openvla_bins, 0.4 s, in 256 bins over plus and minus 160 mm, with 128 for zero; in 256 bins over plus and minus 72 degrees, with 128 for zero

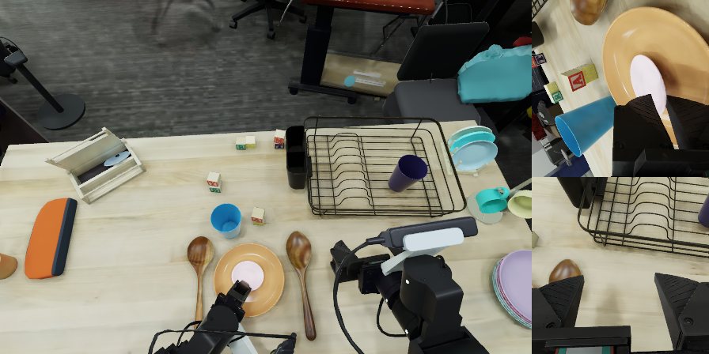R 200 128 598, -13 -43 89, 99 -15 8, 81. L -53 269 689, 35 -24 91, -35 87 36, 14. Camera 777, 0 -47 -88

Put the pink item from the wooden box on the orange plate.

128 128 128 128 128 128 220 119 130 105 127 128 127 38
